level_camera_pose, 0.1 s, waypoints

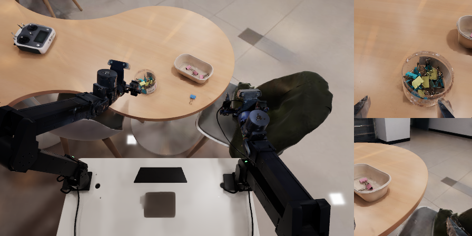R 256 671 477, -4 15 99, 100 0 4, 87. L -184 690 562, 23 49 84, 96 3 -28, 65. Camera 826, 2 87 49, 100 -3 0
R564668369496515599600500504087 L454673390523549584596503472065

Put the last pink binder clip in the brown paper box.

R564668369496515599600500504088 L449670387520546587597502476066
